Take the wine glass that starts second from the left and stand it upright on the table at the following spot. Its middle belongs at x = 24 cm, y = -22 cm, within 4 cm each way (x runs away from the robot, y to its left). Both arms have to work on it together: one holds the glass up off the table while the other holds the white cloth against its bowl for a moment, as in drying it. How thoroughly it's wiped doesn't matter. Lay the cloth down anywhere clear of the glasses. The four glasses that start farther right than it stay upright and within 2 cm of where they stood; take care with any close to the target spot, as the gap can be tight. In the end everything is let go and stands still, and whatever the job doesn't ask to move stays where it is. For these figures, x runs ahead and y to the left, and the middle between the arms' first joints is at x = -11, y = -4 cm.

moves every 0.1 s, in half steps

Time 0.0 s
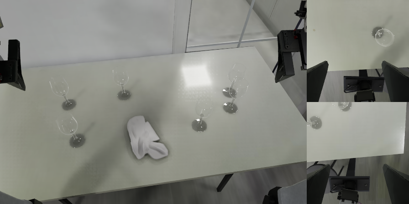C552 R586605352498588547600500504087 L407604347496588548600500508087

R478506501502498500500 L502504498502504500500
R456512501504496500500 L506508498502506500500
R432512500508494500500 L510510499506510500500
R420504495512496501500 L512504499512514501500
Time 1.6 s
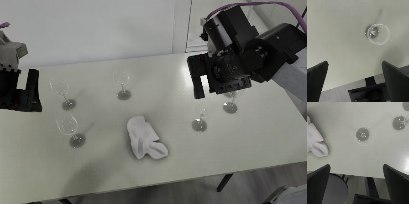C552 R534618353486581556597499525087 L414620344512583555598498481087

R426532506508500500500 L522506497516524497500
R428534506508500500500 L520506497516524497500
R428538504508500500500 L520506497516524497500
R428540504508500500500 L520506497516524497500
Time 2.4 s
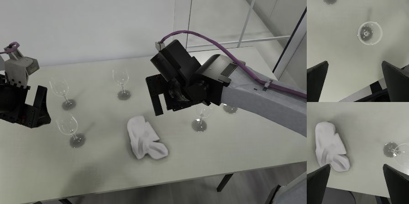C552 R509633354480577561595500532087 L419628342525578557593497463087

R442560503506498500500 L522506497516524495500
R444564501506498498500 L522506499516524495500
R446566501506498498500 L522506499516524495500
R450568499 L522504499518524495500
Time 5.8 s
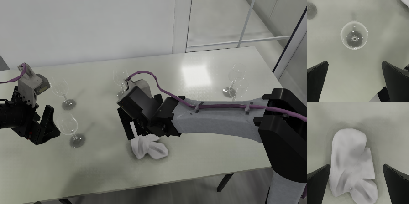C552 R488660354476573564593498538087 L425636340543570556581497442087

L506488504508504498500
L506488504508504498500
L506488504508504498500
L506488504508504498500
L506488504508504498500
L506490502506504498500
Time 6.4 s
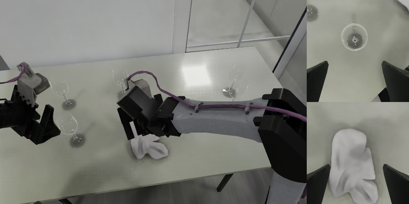C552 R488660354476573564593498537087 L425635340544569558581498441087

L504496500
L502498500
hold
hold
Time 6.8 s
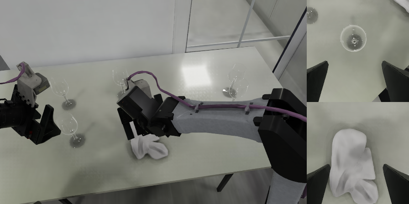C552 R488660354476573564593498537087 L426635340545568558580498440087

hold
R492516506 L503514510
R483532511 L507526518
R481552513 L515546525
R483556511 L521556525492498498500
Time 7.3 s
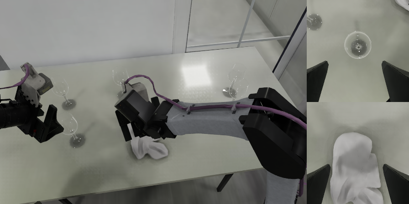C552 R485666356476573564593498537087 L426638345545565561579502439087

R485548509 L519558521488496497500
R494540506 L515552517486494497500
R500534502 L511542515488492499500
R504530500 L509538513490492499500
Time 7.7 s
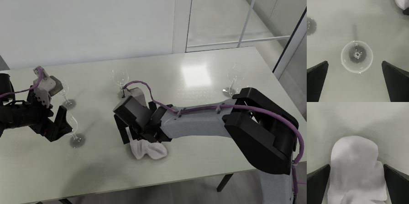C552 R483673357475572565593498537087 L429644348547565560579500438087

R504526498 L508532508490492501500
R504524498 L506530506490494501500
R504522498 L504528506490494501500
R504522498 L504526506492494502500
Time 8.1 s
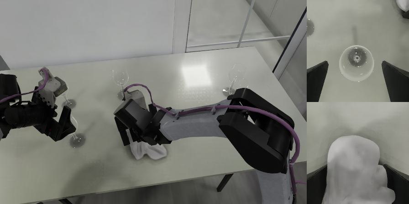C552 R483675357475572565593499537087 L431647350546566559579500439087

R506524498 L504526506492494502500
R508528496 L504524504492494502500
R510528495496500496500 L500522502492494502500
R510528493494498496500 L500518500492494502500
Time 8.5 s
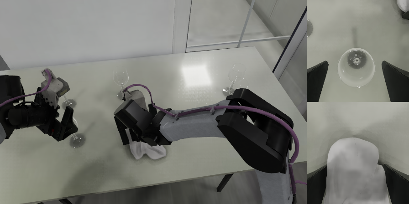C552 R483675358474570566593500536087 L431649350546566559579500439087

R511526491494498494500 L498514500492496502500
R511528491492498494500 L498514500492496502500
R511528491492498494500 L498512500494496502500
R511528491492498494500 L498510500494496502500
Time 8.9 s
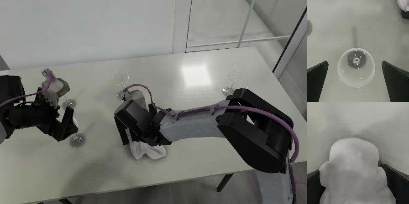C552 R483675358474570567593500536087 L431649350546566559579499439087

R511526491492498494500 L498510500494496502500
R511528491492498494500 L498510500494496502500
R511526491492498494500 L498510500494496502500
R511526491492498494500 L498510500494496502500
R511526491492498494500 L498508500496496502500
R511526491492498494500 L500504500
R511526491492498494500 L500502500
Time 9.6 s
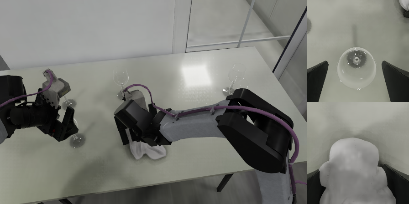C552 R483675358474570567593500536087 L431650350545568558580498440087

R511526491492498494500
R511526491492498494500
R511526491492498494500
R511528491492498494493 L502498498500500500493
R511528491492498494493 L504494496500500500493
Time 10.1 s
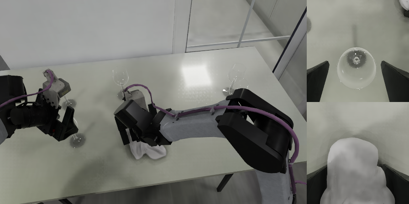C552 R483675358475570567593499536084 L431650350545568558580498440082

R511528491492498496460 L504494496500500500460
R511528491492498494460 L502494496500500500460
R511528489492498494460 L500492496500500500460
R509528490492498494460 L500492498500500500460
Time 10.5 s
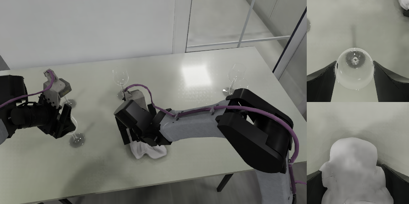C552 R483675358475570567593499536081 L432650350545568558580498440056

R511528491492498494460 L500492498500500500460
R511528491492498494490 L500492498500500500460
R511528491492498494490 L500492498
R511528491492498494490 L500492498
R511506491492498494490 L500484498
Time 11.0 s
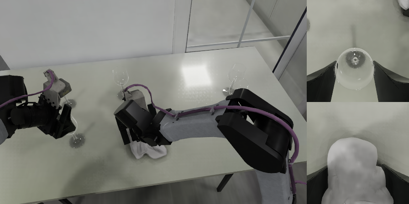C552 R483675358475570567593499536081 L432650350545569557580497440056

R509484490492498494490 L500474500
R506452492496494498490 L500462504
R504424496500488500490 L499448510508500502490
R500402502504486504490 L499440518512500503490
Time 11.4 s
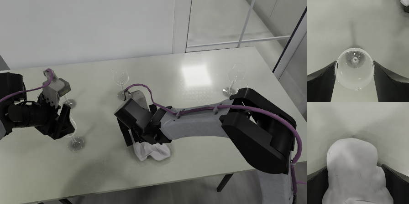C552 R486675356479575563593495537080 L432648348545571554580495441056

R491388514511474513490 L509424523514504501490
R485378521519464519460 L519414521512508501490
R491386523523456519460 L537414526512516499490
R507400520521452515460 L546422529512520499490
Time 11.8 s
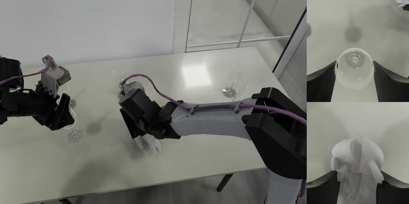C552 R484663357463569563586499551047 L436637349547570554577497436056

R511412517519450513460 L556442529510524499490
R507412514519448515460 L562454528508526496490
R503408512521448519490 L564462528508526496490
R502404508521446521490 L565464526506528496490
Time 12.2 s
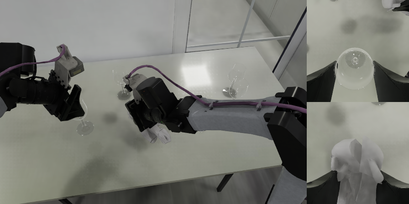C552 R485656360446562557573500568047 L445632352554570547568497427056

R502404506521446521490 L567466524506528494490
R502404504519444523490 L569466526508530494490
R502404502519444525490 L571466526510532495490
R502404500518444527490 L573466524510532495490
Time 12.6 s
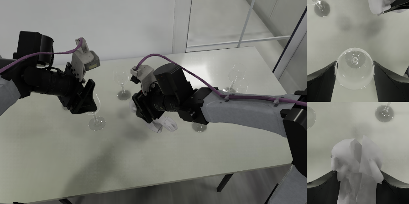C552 R487649363430554546556503583047 L456630355560570540558496418056

R500404496518446527490 L569466522508530492490
R498406494519450525490 L561468520508528492490
R496404494519456525490 L551470519508524492490
R494408496519468523490 L535476514508518494490
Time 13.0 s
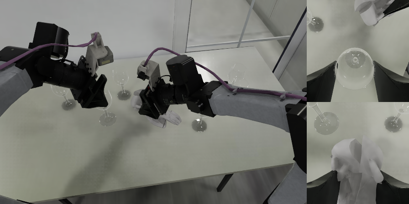C552 R488646362418549531539506592047 L464628357565569533548496413056

R494404500519470523490 L531476512508518494490
R496400506519472523490 L529478512508516494490
R497398510519474523490 L533476514508516492490
R500406508517474521490 L531478514508516492490
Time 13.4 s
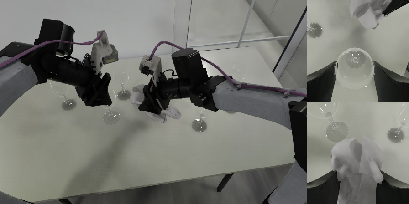C552 R487641362412542523528506596047 L467627358566569530544496410056

R500420504515478519490 L527478512506514492490
R500424504515478517490 L527480510506514494490
R500428506513478517490 L527478510506514494490
R502430508513480517490 L527478512508514492490
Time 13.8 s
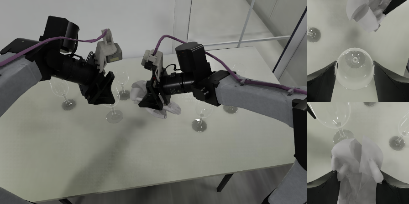C552 R487636362409537517520506598046 L469626359567569527541496409056

R502442508511484513490 L521480511508512492490
R502454506509488511490 L516482509506510492490
R500458506510492509490 L516482509506508494490
R502458508510494509490 L514482509506508494490
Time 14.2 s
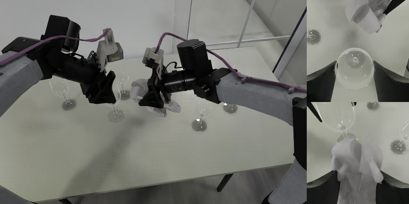C552 R487635362408536513516506598046 L470626359568568527540496408056

R501458510510496509490 L514482509506508494490
R501458510510496509490 L512484509506506494490
R503458510510496509490 L512484509506506494490
R503458510510496509490 L512484509506506494490
R503458510510496509490 L512484509506506494490
R503458510510496509490 L512484509506506494490
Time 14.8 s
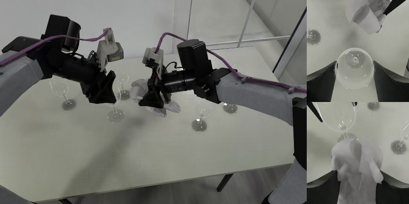C552 R487634362407535513516506599046 L470626359568568526540496408056

R503458510510496507490 L512484509506506494490
R501462510510498507490 L512486507506506494490
R500470504508498504490 L510490505504506496490
R500480500506498504490 L506494504504504496490
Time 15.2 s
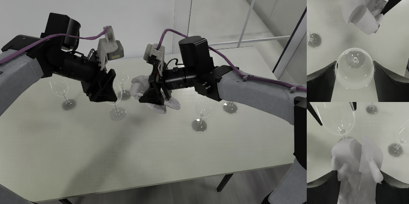C552 R487632363407534513515504599046 L471624360570567526538497407056

R502480502506498504490 L504496504
R502480502506498502490 L504498502
R502482500 L502498502
R502480502
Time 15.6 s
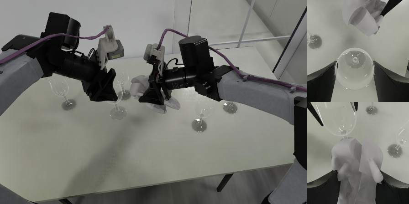C552 R487632363407533513515504599046 L471624360570566526537497407056

R502480502
R502480502
R502480502
R502480500
R502482500
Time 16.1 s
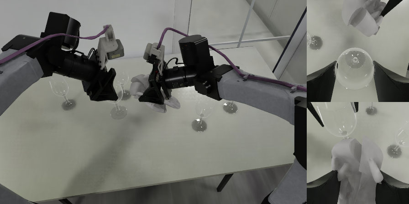C552 R487631363407533513514503599046 L472624360571565526537498407056

R502486500
R502486500
R496486500
R490486499
R486488499
R482492499
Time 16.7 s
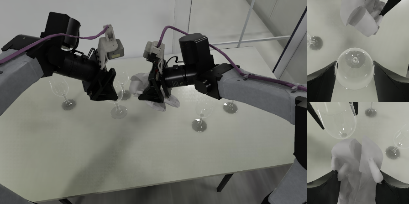C552 R487630364406532513514502599046 L472624360571565526537498407056

R480496501
R480500499
R476504499
R472504496
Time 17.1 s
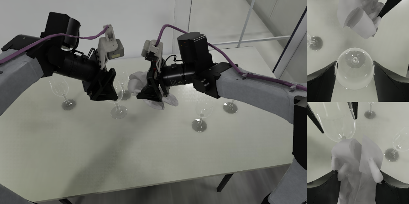C552 R485629364406532513514501599046 L472624360571565526537498407056

R474504498
R472504496
R472502498
R474502498
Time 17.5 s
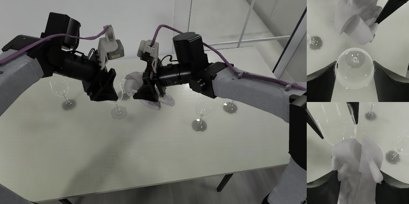C552 R483629364406532513514501599046 L472624360571565526537497407056

R474502498
R470502496
R470504492
R469504488
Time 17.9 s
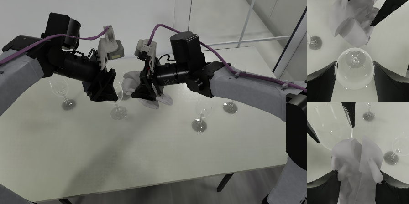C552 R481629366407533515516501599045 L472624360571566526537497407056

R465502486
R465502484
R463500482
R500500500500500500490
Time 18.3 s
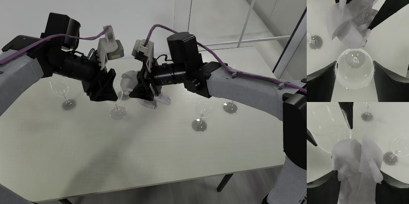C552 R480630366407533516517500599045 L471624360571566526537498407056

R500500500
hold
R494500494
R490500491
R487502489
R490502493
R490502495
R490502495
R490502495
R490502493
R490502495
R492502496
R492502496
R512490495498504496490
R532478494496510492490
R556460495497516488490
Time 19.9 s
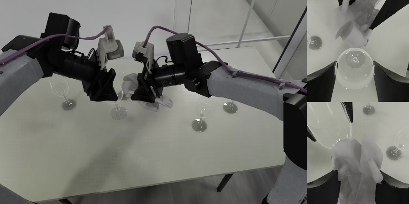C552 R482633364409540515519506598045 L472624360571565526536497407056

R570430498503518490490
R580406509510522493490
R561418514514518497490 L496502504
R561432512512518495490 L506504508
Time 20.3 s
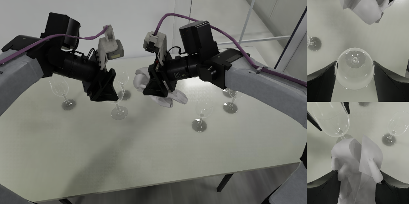C552 R492624364413545521526506596045 L472624360572565526536497407056

R572448506507520488490 L513504513500494502490
R588446509505524486490 L519506515500492502490
R567442512510520493490 L511510515498490504490
R570444510512520495490 L517516521496486504490
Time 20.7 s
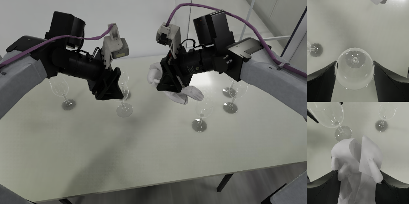C552 R502619364419552527535506593045 L476622361573563527535500406056

R580456505507522490490 L528522530494484504490
R594462503505524488490 L538528534492482504490
R570462506508520492490 L526534530490482505490
R572466504510518495490 L526532536490480505490
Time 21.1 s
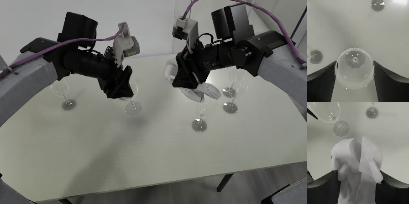C552 R514617364425556534545506589045 L483623363573562529538499407056

R580476501506520492490 L534526542494478506490
R598482500505524490490 L545526547494478504490
R572486498506518492490 L532522540494480506490
R572494496504518492490 L529518544496478504490
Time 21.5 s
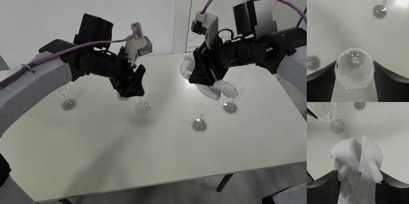C552 R526614365430558542553503585045 L490626366572562532542498409056

R581506491500520492490 L535514550498478504490
R599514492497524490490 L547516553498476502490
R575514488498518492490 L534520542498480504490
R571516488498516492490 L531522544498478504490
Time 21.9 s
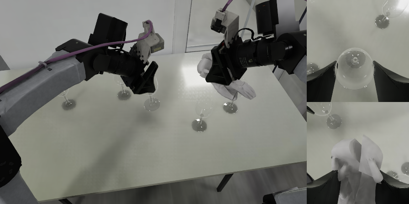C552 R538613365436560548562503578045 L498627370571561535546498411056

R579520487496518492490 L535518550498476504490
R595522486495522490490 L547516555500476502490
R569516486496516492490 L533520546498478504490
R565516486496514492490 L531522546498478504490
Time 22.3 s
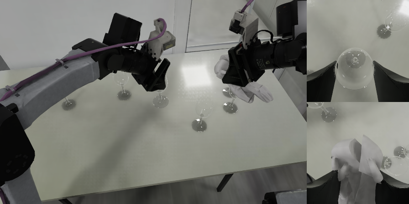C552 R550615365444564553570502571045 L505628374569561539551498414056

R575522484494516492490 L537518550500476502490
R591524483494520492490 L549518555502476502490
R565520484496514494490 L533520544500478504490
R559526481496512496490 L532522542500478504490
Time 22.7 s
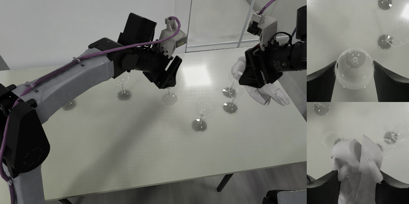C552 R562617365452567557577502563045 L513629377567561542555498416056

R563534482496512496490 L533520546500476502490
R577544480494516496490 L545522549502476502490
R553534481494510496490 L532522540500480502490
R547540481496510498490 L530526538500480504490
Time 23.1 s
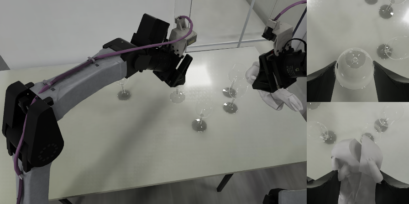C552 R573622365458569559583501556045 L520630380566560545558498419056

R551552481496510498490 L532522538500478504490
R563566482494514498490 L540524538502476504490
R543548484496508498490 L528528530500480504490
R535552486498506498490 L524532527498480506490
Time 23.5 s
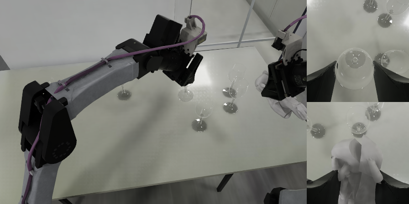C552 R582629364464570561587501550045 L527631382565559548561498421056

R535566488498506500490 L526530532500478504490
R541584482496510500490 L532528530500476504490
R527564482496506502490 L523530525500480504490
R521566483496506502490 L521532523498480506490
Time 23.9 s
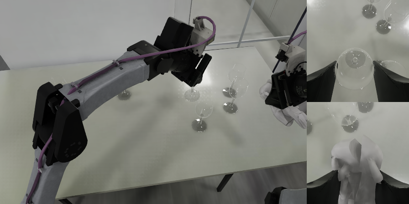C552 R589639364467570563589500546045 L533632382563558551564498423056

R523576487 L521532523500480506490
R525594483494506504490 L527530524500478506490
R515578481492504504490 L519532519500480506490
R513580481492504504490 L519532519500480506490
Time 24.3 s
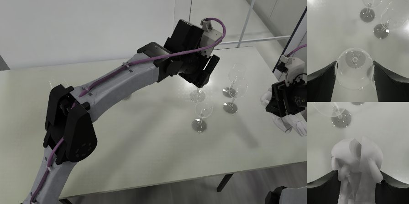C552 R593649364470570565590499543045 L538633382561559553566498425056

R519582483496506504490 L517532519500480506490
R523598481494508504490 L521532519500480504490
R513582477490504505490 L513534517500482506490
R507580476492504506490 L515536515498482506490
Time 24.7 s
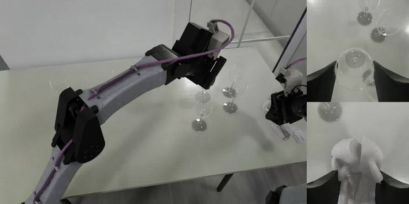C552 R597660364472570566592499540045 L542634382560558555568498427056

R511584483496504504490 L517536515500480506490
R507588478494504506490 L519534515500480506490
R500588472490502505490 L523538509500480506490
R495578476492500506490 L528540508500480506490
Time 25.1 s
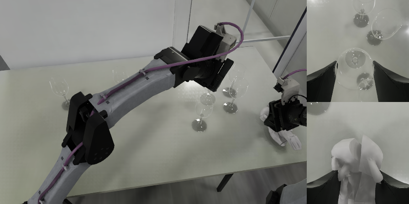C552 R600670364474569567593499538045 L548635380558559556570498429056

R493556478494500504490 L526540508500480506490
R490542473492500506490 L522540507500480506490
R490536469490500505540 L509536515502480506490
R490534469490500505540 L497530520502482504490
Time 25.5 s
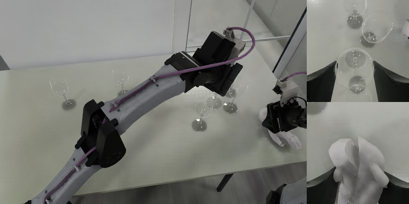C552 R600673365473569567592499538068 L553637378557559557572498431056

R490534469490500503534 L489526523502484506490
R492526473492502504505 L487526525502484506490
R491524475492502504500 L487526525502486506490
R491522477492502504500 L487530523502486506490
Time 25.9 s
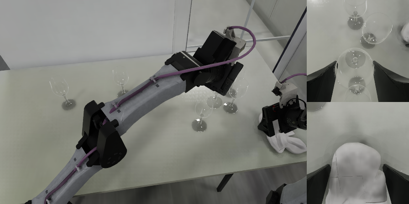C552 R600674364473569567592499538086 L553636378557559558573498431056

R491522477492502504500 L487532521500486506490
R493522478492502504500 L487534521500486506490
R493522478492502504500 L487534523500486506490
R491522477492502504500 L487534521500486506490
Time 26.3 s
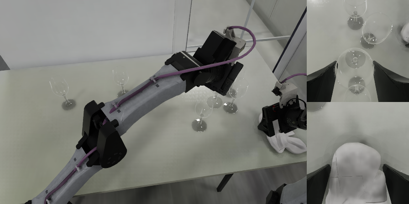C552 R600674364473569567592499538086 L553636378557559558573498431056

R493500478492502504500 L487534521500486506490
R493476478492502504500 L487534521502486508490
R497442484 L487534521502486508490
R508408496506502496500 L487534523502486508490
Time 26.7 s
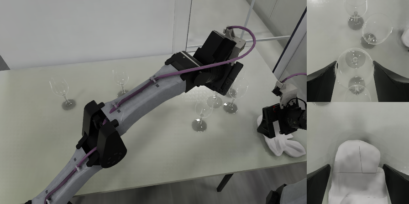C552 R598671360470573562592506538086 L553636378556559558573498432056

R512398501510502493500 L487534521500488508490
R514400497508502494500 L487534521500488506490
R513406491506500496500 L489534521502488506490
R513414491506500496500 L489534521500488506490
